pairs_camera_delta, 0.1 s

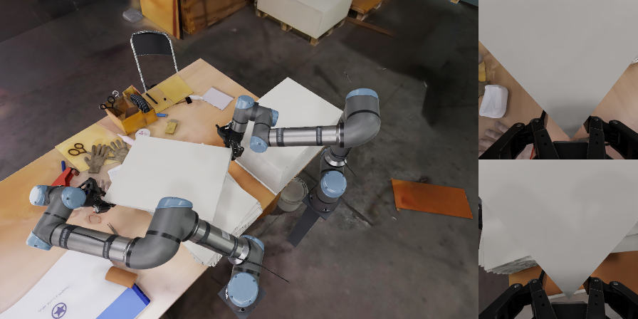R -47 -21 1317, -24 75 62, -56 -63 54, 59. L -599 191 1214, 41 20 89, 54 73 -41, 58. Camera 1351, 0 -52 -85

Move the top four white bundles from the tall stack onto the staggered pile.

R: position x=+8 y=+21 z=-3 rotation rx=-0.1 ry=+0.6 rz=+2.0 grip=-1 | L: position x=+6 y=+1 z=+18 rotation rx=+0.1 ry=+1.8 rz=+1.8 grip=+1
